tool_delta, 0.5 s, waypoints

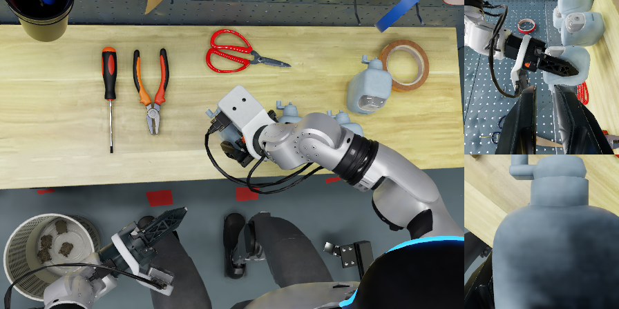R 156 791 116, -24 94 24, 73 1 68, 60. L 54 733 -18, 81 0 59, 0 100 0, 14. Camera 876, 18 98 10, 98 -18 0

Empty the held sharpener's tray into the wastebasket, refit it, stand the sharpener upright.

R501505525483499543460 L500500500500500500501
